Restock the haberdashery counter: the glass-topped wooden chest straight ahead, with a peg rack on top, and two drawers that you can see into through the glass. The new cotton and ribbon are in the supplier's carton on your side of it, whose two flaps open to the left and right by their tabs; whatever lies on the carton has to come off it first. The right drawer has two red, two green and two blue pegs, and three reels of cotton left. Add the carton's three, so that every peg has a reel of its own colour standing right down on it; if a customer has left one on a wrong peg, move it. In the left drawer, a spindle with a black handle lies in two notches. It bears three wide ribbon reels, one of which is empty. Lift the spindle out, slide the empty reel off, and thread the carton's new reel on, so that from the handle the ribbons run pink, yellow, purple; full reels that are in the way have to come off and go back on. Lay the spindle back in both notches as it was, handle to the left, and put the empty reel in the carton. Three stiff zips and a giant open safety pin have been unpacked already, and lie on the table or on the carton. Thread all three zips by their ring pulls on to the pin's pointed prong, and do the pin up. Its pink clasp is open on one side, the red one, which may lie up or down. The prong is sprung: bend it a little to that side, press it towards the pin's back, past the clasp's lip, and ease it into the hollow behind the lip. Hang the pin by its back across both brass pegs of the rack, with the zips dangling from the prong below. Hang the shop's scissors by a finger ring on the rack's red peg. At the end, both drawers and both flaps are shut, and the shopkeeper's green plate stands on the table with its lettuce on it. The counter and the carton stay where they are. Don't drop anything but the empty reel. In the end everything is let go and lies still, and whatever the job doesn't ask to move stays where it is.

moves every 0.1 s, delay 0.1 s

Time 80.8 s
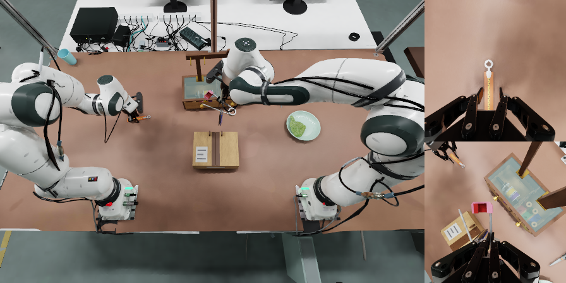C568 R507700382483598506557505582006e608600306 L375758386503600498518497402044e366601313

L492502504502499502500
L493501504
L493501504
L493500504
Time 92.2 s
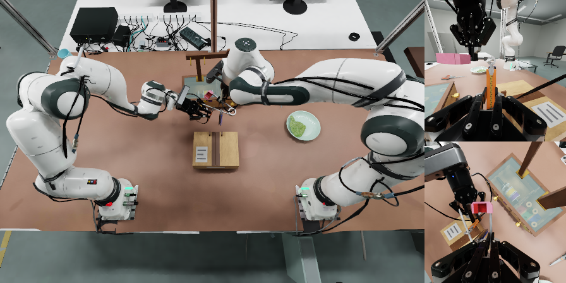C568 R507700382483598506557505582006e608600306 L492718372593520470469500405023e378614330

L516501496499501495490
L511499497499501496490
L508498498
L505498498
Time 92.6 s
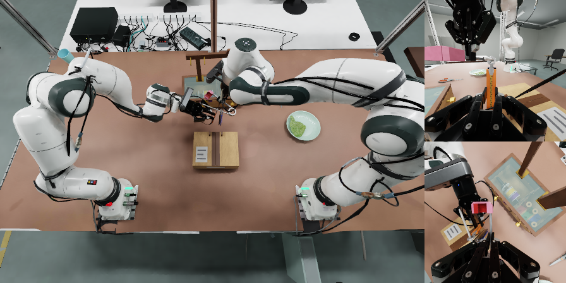C568 R507700382483598506557505582006e608600306 L497719370594516469468500405023e380617333

L503497499
L502497499
L501497499
L501497499499500499515
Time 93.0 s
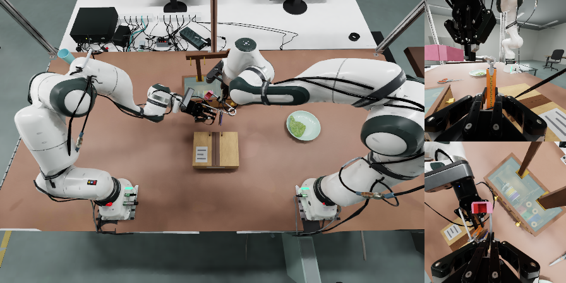C568 R507700382483598506557505582006e608600306 L498719370594515469468500405023e380618333

L501497499499500499515
L501498499499500499515
L500498499500500499508
L486497504
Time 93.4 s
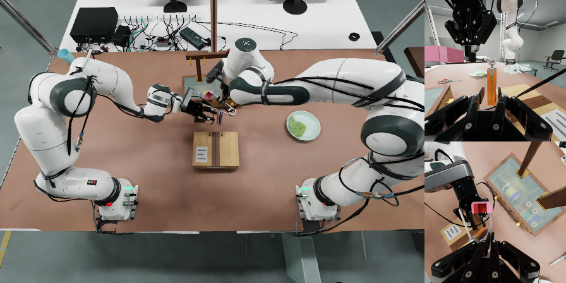C568 R507700382483598506557505582006e608600306 L498719370594515469469500405038e380618333

L471495509
L464494511
L455492513498500501500
L450490510497501503500
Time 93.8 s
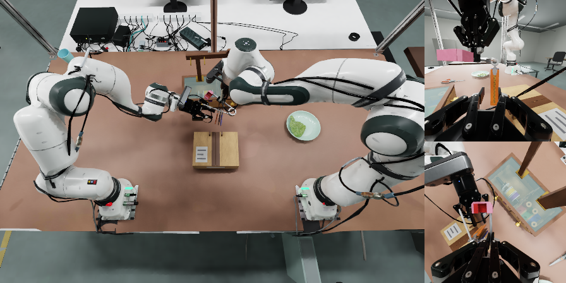C568 R507700382483598506557505582006e608600306 L494718374595512471471500404038e378618334

R500499498500504500494 L457488504492501507492
R500499497500509500494 L466487499487500510492
R500498494500516499494 L478486494482499512493
R501497492500521498494 L485485491480498513500
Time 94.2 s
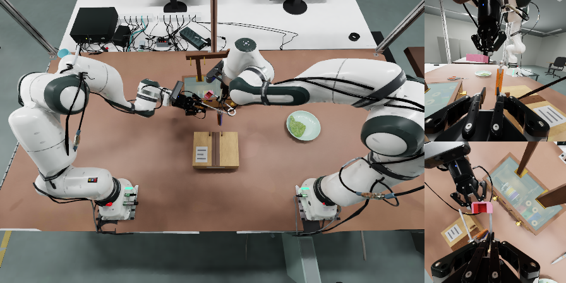C568 R507700381483598506562505579006e608600306 L485715380596511473473491404030e374616333

R502496491500524497494 L487486490478498513500
R503496491499525497494 L488487491478498513500
R505495491499526497494 L489487492478497513500
R506496492499526496494 L489488492478497513500
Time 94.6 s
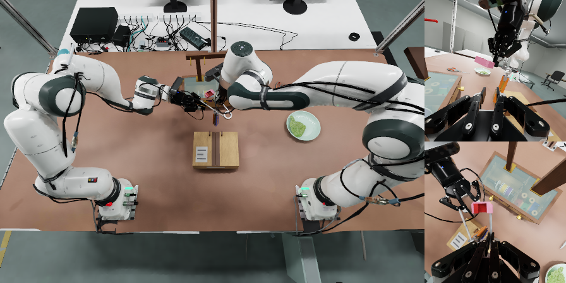C568 R506699378486599509579505561006e607600304 L485710381596513474478469407031e374613330

R506496492499526496494 L490488493477496512500
R506496492498526496494 L490488493477496512500
R505495493498527497494 L491488493477496512500
R504494494498527497494 L491487494477496511500
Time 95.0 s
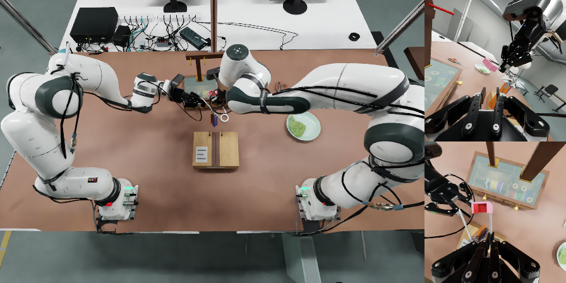C568 R506698375491599511593504537006e607599302 L485707383596514475486447417031e374611328

R503493494498526497494 L492487495477495511500
R502493494498526497494 L492486495477495510500
R502493494498526497494 L493486496476495509500
R502494495498526497494 L493485497476495509500
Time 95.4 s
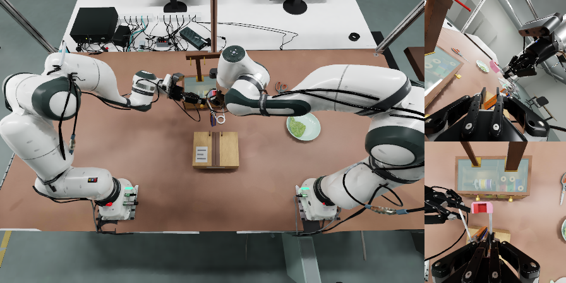C568 R507697371496599510599503510006e607599301 L485703384596515475494428431031e374610326

R501494495498526497494 L494485498476494508500
R501494495497526498494 L494484499476494507500
R501494495497526498494 L494483500476494507500
R500494495497527498494 L494483500476494506500
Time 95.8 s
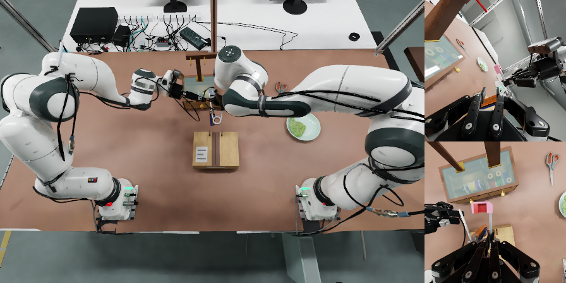C568 R507695369499600509598502483006e606599301 L485700384596514477501414450031e374609324

R500495495497524498494 L493483501476493506500
R499495495497521499494 L493483502476493505500
R498496497497515499494 L493483502476494505500
R498497498497511499494 L493483501476494505500
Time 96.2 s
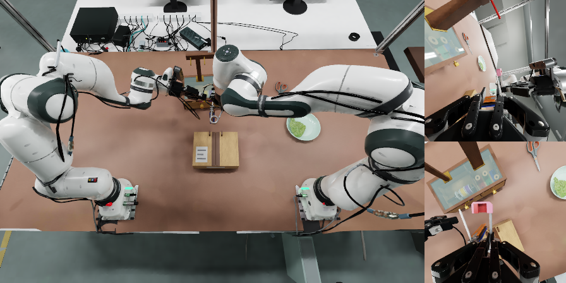C568 R507694367502600507591501459006e606599300 L486696386597512479506404472031e374608323

R498498499497506499494 L498486499479495504500
R498499499498503500494 L503488498483495504500
R498500499 L512493495489497503500
R498500499 L517497492493498503500
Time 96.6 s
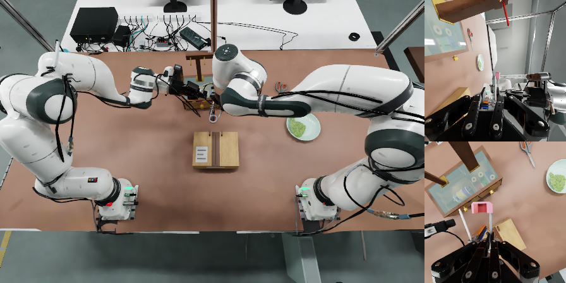C568 R507693366503600507589501454006e606599300 L487693387598510481508401491031e375607322

R498500499 L520500492496499503500
R497500499 L514502495497499504500
R497500499 L512503497498499503500
R497500499 L510503500498499503500
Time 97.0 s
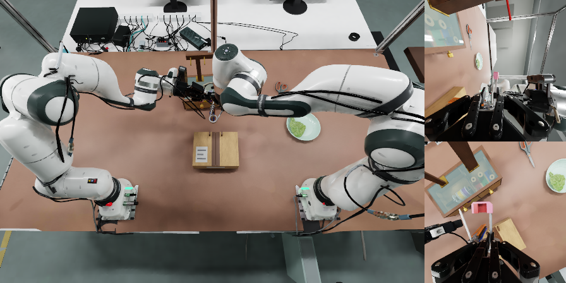C568 R507693366503600507588501453006e605599300 L493692384598509481508401494031e376607322

R498501500 L509503501498498503500
R498502501 L510504502498499503500
R498503501 L510504501498499503500
R498503501 L508504502498499502500
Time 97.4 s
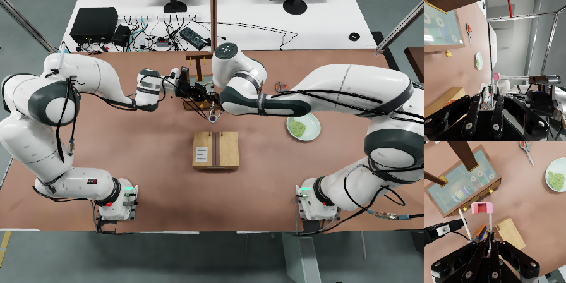C568 R507693366503600506588500453006e605599300 L495692384598510481509401494031e377607322

R499502501 L508504502498499502500
L508504502498499502500
L507504503499499502500
L505503503499499502500
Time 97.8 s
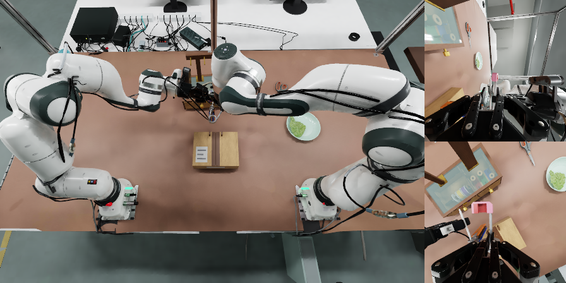C568 R506694366503600505588500453006e605599301 L498693383598510481509401495031e378608323

L503503504499498502500
L501503504499498503500
L501503503499499503500
L500503502
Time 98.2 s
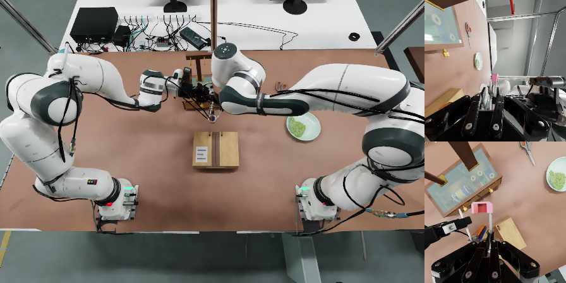C568 R506694366503600505588500453006e605599301 L498693383598510482509401495031e378608323

L500502502
hold
hold
hold
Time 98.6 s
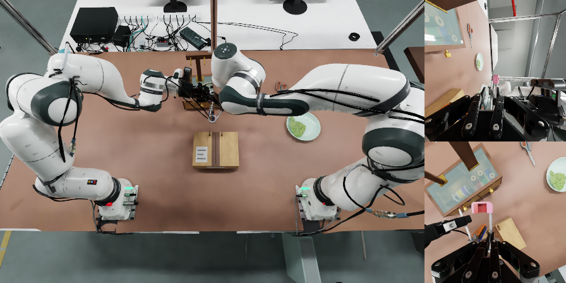C568 R506694366503600505588500453006e605599301 L499693384598511483511401496031e379608323

hold
L499500498
L499500498
L499500498
L499500498
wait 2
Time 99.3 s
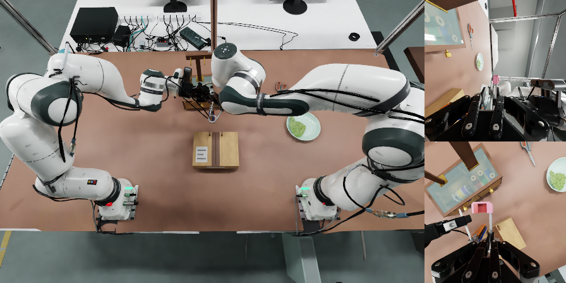C568 R506694366503600505588500453006e605599301 L499693384598512482511401496031e379608323

hold
hold
L500499500500500500470
L500499500501500499470
